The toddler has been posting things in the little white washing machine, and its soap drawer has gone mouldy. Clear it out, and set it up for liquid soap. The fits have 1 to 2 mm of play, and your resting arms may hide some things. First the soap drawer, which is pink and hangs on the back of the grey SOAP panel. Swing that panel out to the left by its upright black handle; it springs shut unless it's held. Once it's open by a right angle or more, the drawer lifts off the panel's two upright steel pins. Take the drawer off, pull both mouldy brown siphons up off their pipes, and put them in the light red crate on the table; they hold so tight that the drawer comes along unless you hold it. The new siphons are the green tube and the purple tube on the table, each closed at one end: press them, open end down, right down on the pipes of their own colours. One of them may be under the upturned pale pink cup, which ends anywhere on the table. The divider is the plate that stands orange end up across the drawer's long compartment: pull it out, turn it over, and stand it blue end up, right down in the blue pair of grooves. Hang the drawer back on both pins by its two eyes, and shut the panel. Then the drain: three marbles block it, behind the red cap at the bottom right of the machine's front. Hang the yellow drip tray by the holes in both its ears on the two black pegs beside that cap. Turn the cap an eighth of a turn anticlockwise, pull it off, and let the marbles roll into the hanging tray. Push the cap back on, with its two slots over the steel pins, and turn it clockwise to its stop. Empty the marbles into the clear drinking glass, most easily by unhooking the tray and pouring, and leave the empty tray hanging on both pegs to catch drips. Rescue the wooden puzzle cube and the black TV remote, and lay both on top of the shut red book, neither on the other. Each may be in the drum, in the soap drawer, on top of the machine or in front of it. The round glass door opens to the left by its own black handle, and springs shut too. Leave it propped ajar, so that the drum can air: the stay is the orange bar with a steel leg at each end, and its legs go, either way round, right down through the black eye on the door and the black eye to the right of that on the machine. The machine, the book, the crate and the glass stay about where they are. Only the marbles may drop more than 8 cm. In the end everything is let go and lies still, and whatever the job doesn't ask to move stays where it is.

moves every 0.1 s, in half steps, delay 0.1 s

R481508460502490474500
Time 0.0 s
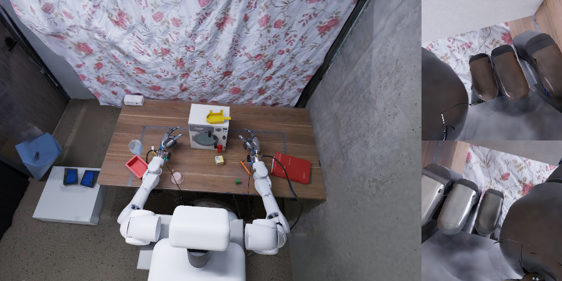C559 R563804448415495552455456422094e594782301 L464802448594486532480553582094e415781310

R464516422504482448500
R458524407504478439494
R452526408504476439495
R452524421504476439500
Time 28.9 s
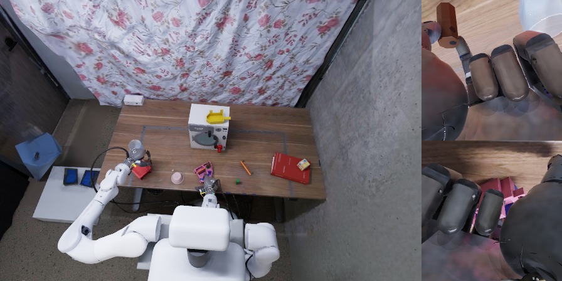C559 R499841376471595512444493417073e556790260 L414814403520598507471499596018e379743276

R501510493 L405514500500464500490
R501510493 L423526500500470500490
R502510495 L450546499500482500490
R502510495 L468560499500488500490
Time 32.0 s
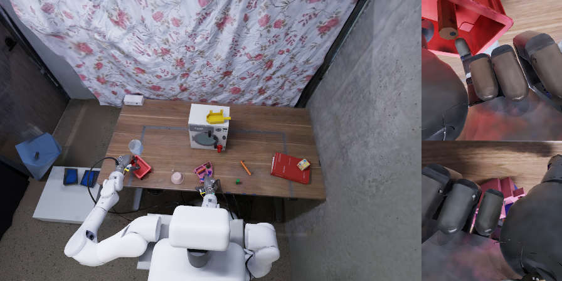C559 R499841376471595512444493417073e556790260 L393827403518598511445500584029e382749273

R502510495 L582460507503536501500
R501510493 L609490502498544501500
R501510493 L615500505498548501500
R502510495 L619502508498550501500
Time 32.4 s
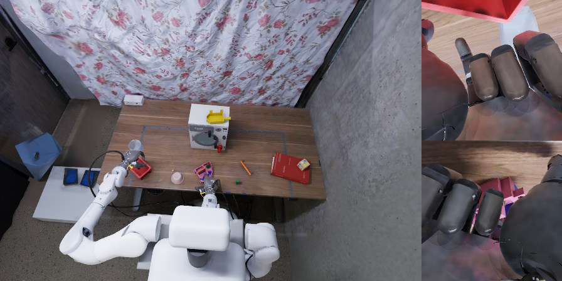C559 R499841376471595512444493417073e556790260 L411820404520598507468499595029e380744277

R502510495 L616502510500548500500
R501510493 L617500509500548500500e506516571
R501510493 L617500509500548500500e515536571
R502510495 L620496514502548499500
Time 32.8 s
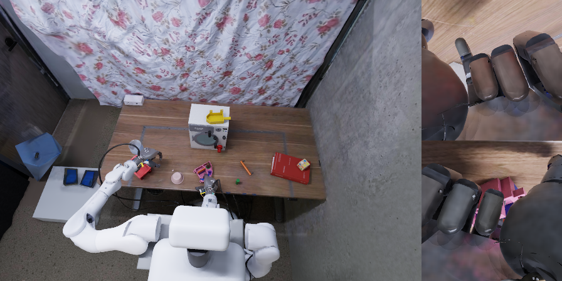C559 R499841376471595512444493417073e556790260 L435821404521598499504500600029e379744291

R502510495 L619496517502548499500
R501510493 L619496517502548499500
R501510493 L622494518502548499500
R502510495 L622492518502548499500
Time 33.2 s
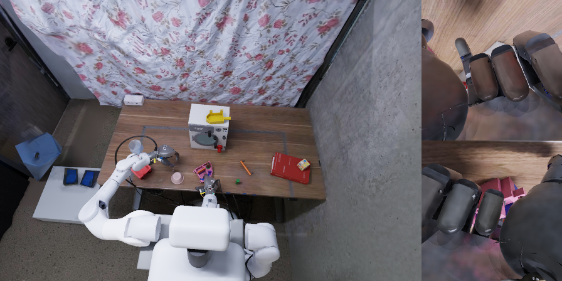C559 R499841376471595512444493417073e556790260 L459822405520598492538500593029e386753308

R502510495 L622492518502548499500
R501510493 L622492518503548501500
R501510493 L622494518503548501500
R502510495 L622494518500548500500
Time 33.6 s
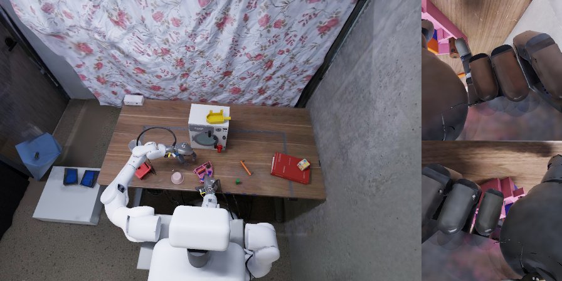C559 R499841376471595512444493417073e556790260 L484822406516598486568500574029e402759330

R502510495 L620494518500548500500
R501510493 L572490517502528499500
R501510493 L521488514501508502500
R502510495 L492502506
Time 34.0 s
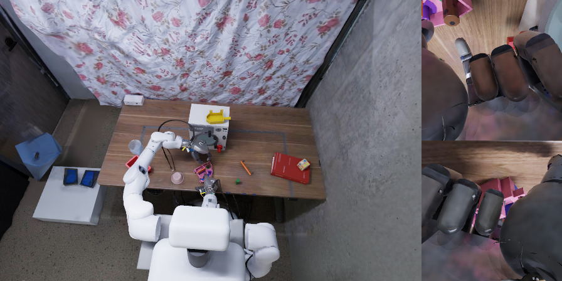C559 R499841376471595512444493417073e556790260 L503821408513598482584499554029e422756350

R502510495 L497502499
R501510493
R501510493
R502510495
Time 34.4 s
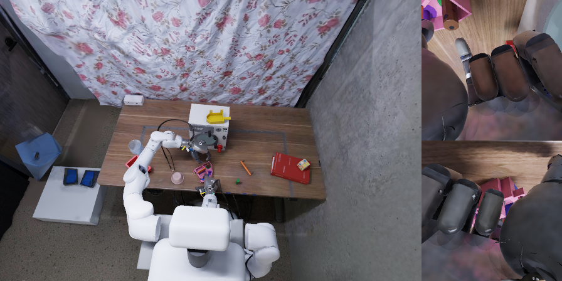C559 R499841376471595512444493417073e556790260 L502821408512598482584500554029e423755351

R502510495
R501510493
R501510493
R502510495
R502510495
R501510493
R501510493 L518522504
R502510495 L537544506503500501500
R502510495 L535550498
R501510493 L521548493
R501510493 L509540495
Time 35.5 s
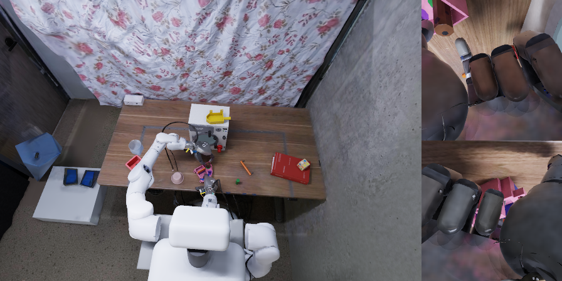C559 R499841376471595512444493417073e556790260 L507829409511598484585499553029e427756352

R502510495 L505532493
R502510495 L504514498e497494504
R501510493 L502504499e493492504
R501510493 L496502500502500504478
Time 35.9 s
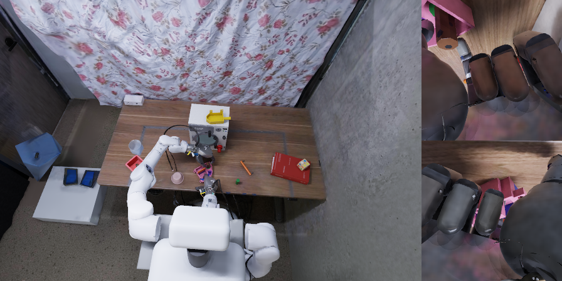C559 R499841376471595512444493417073e556790260 L509834407511598483584499554029e429756352

R502510495 L496500502501500502478
R501510493 L499502498500500500493
R501510493 L498502501500500500494
R502510495 L498500501500500500494
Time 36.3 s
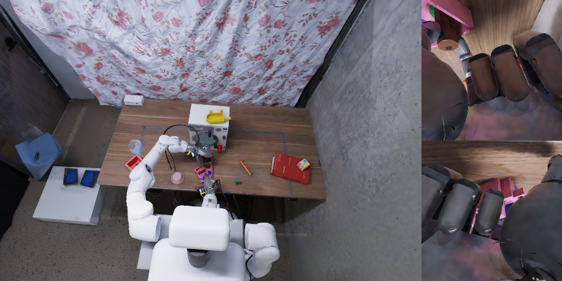C559 R499841376471595512444493417073e556790260 L509834408511598484584500554019e428756352

R502510495 L498488501
R502510495 L500476500
R502510495 L500468500
R502510495 L500468500
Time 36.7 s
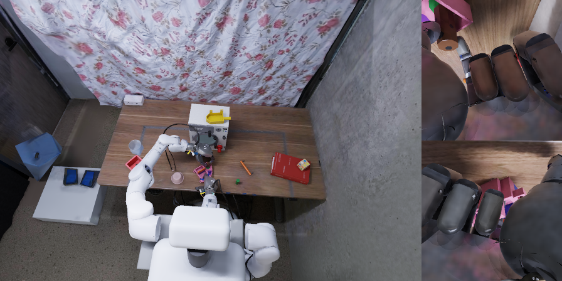C559 R499841376471595512444493417073e556790260 L509832408510598484584500554019e428756352

R502510495 L500460500
R502510495 L500450500
R502510495 L501466502e480488501
R502510495 L501488502e490490503
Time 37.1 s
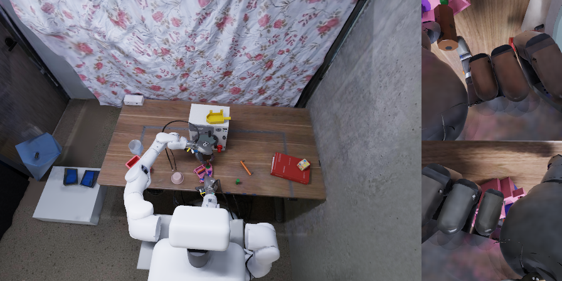C559 R499841376471595512444493417073e556790260 L508824407510598483584500554019e424755351

R502510495
R502510495
R502510495
R502510495
R502510495
R502510495
R502510495
R502510495
R502510495
R502510495
R502510495
R502480495 L478474493500496500490
R502452495 L456450485500494500490
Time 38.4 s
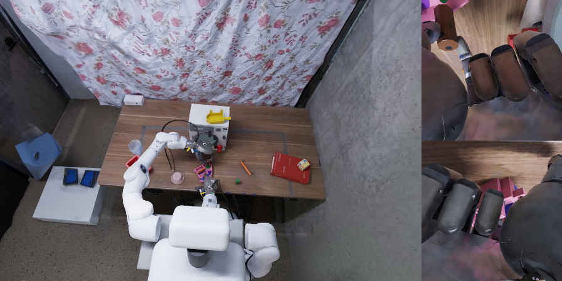C559 R499841376471595512444493417073e556790260 L508823408511598484584500554019e422754351

R506416499 L420464485500480500490
R511388508505500502500 L398488486501470502490
R543396509510500506489 L382506481499464503490
R572416508514498509489 L385506479498464501490
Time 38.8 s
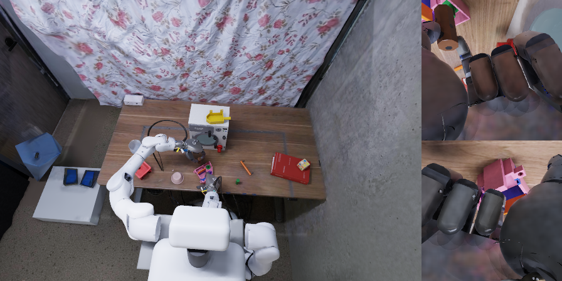C559 R501830373473596508444491418073e557791262 L494815406513598486576499565019e405754340

R606452504514500506489e590482453 L384504481498464501490
R618476502514502506494e601468438 L384504481498464501490
R628490499514504506491 L384504481499464503490
R631490500514502506493 L386506481499464503490
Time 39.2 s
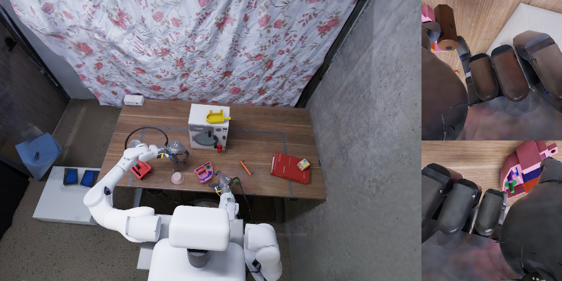C559 R518821373466593514446492416058e574788255 L471814404517598490556499583019e387748320

R634492498513502504491 L386506481498464501490
R637492499514504502494 L385506479498466501490e468414438
R637494499514504502491 L382508478497466504490e482442431
R636498497513502502493 L386510476497464504490
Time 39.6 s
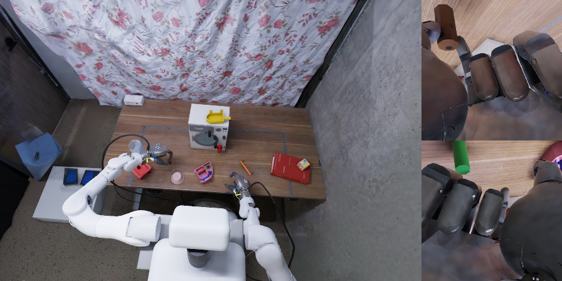C559 R544821373458588523446496416041e591775240 L445813403520598496529498596019e377732304

R589500498509502500500 L376506479496460502490
R542498503504504495500 L357502482498454501490e503564372
R502492504 L346502481498450501490e508578369
R496490505 L359498485499454498490
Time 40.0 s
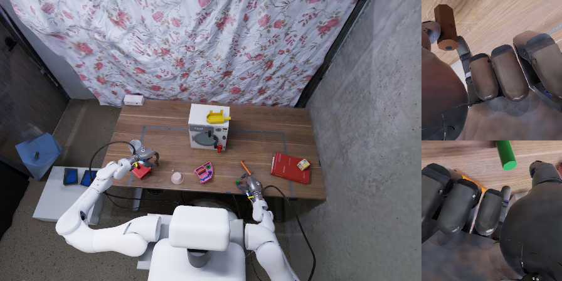C559 R558822372458587526445499417036e595768234 L423814399519598499505500600019e376735288

R494488505 L400502494502468499490
R494488505 L415518493501472502490
R495492503 L443544491498482501490
R499496503 L465558493500490500490
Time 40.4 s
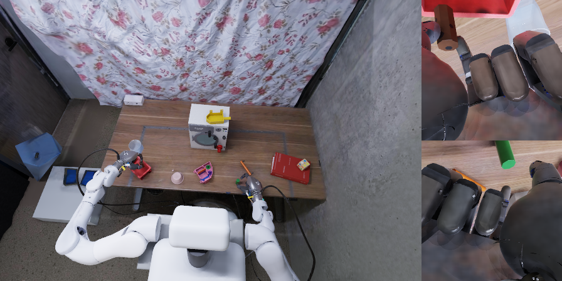C559 R558821372458587527445499417036e595768234 L405815398519598504483500599019e378741275

L486572494
L495578496
L498550496
L498518496
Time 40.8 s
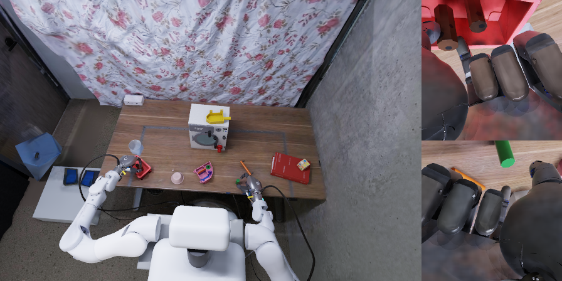C559 R558821372458587527445500417036e595768234 L401828398519598505478499598019e379744277

L500500500500500500517
L500500500500500500517
L499500498500500500510
L499500498
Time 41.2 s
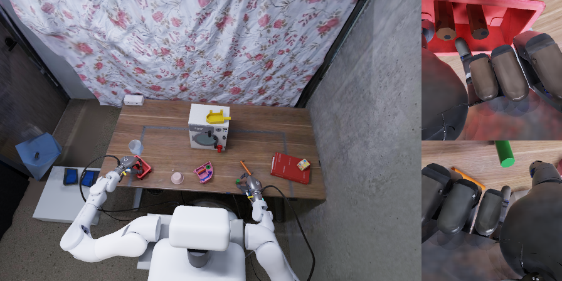C559 R558821372458587527445500417036e595768234 L401830398519598505478500598029e379745278

hold
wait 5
R507524519500482500500 L500460500
R517548536500464500500 L500420500
R525556539500472496500 L538428507498504496500
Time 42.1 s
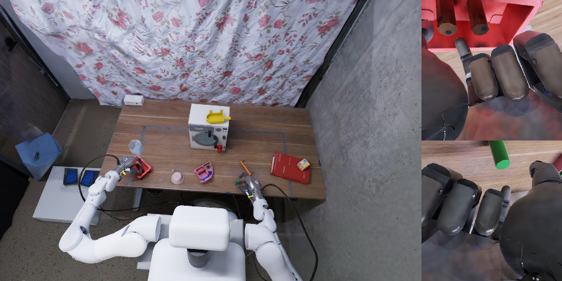C559 R556822373455586525449499414036e597768236 L401828397519598504479500598029e379744277

R514552531500486496500 L576460508494508492500
R488540515 L607486505492514489500
R484534508 L617494509494516488500
R488518502 L619500508492516489500
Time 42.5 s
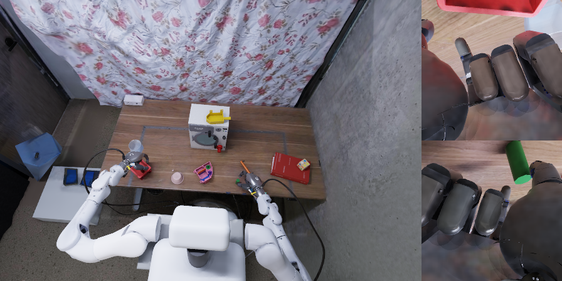C559 R558833379454587519462500408036e603771246 L416818398525597499485505599029e378741279

R495508498 L621502507492514489500e509530543
R497502499500500500475 L620502510492514489500e515542542
R499502498500500500475 L624498512493514486500
R499504498500500500494 L622494513493514486500
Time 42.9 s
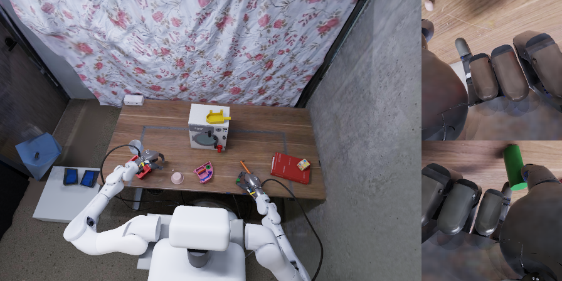C559 R557834380454587519462500408018e602771247 L437819399531594491494512599029e379745286

R499504498500500500494 L623496510493516486500
R499502498500500500494 L623498510493516486500
L621496511493514486500
L621496511493514486500
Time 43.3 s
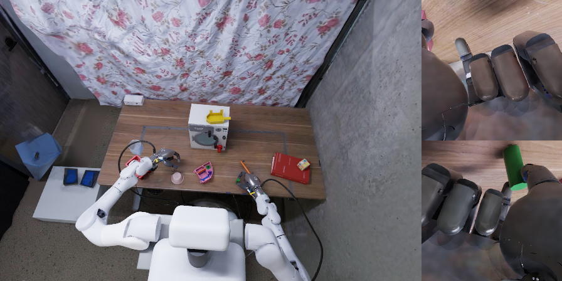C559 R557834380454587519462500408018e602772247 L464819401540590480507518598029e385755298

L622496513491514487500
L619498512492514489500
L619498512494514488500
L570498509495508491500
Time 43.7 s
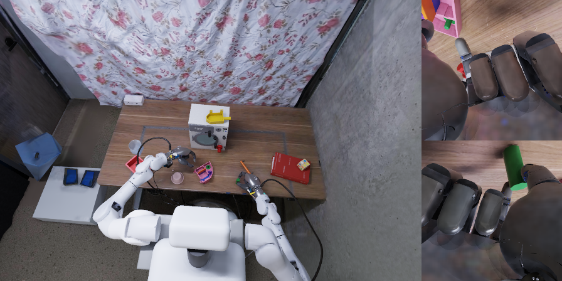C559 R557834380454587519462500408018e602772247 L485819402545585472517523596029e394765308

L522498504
L497502504
hold
hold
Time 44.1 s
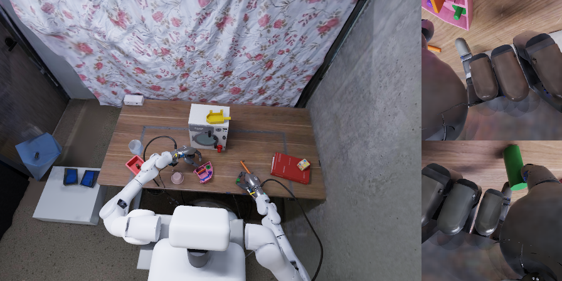C559 R557834380454587519462500408018e602772247 L494819403547583469522524595029e399768312

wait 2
R496474502
R495446503
R466440522502494499490
R442452539502490499490
R413462554503486501490
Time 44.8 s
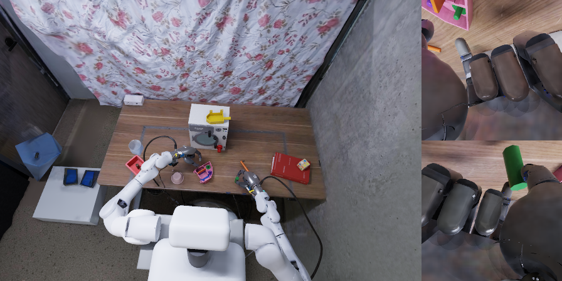C559 R553828381454587517464499407018e602772249 L494819403547583468522524595029e399768312

R398468564503482501490
R390470566503482501490
R394472569503482501490
R393472567503482501490e480530609
